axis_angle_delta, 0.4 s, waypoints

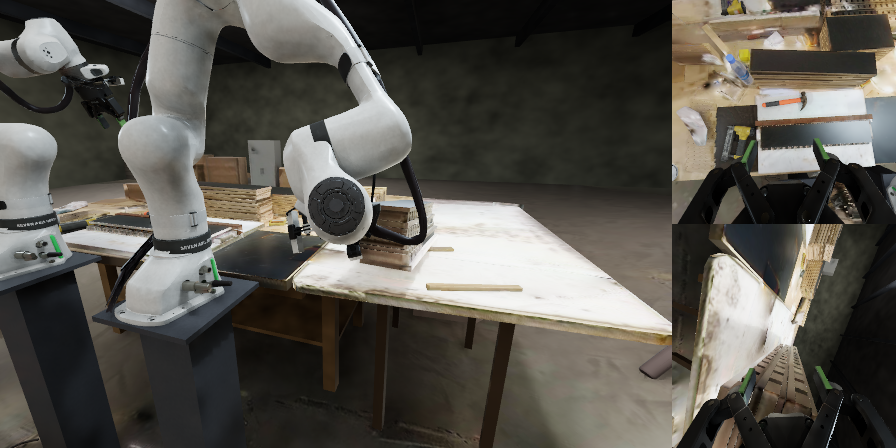R 136 -638 163, 91 21 -35, 27 32 91, 91. L 347 332 403, 48 -2 -88, -2 -100 1, 91. Camera -503 -818 355, 91 30 -27, 31 -95 0

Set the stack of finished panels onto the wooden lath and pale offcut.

right position: -1.7 -7.9 3.5; rotation: 0.11 -0.61 0.78 7.2
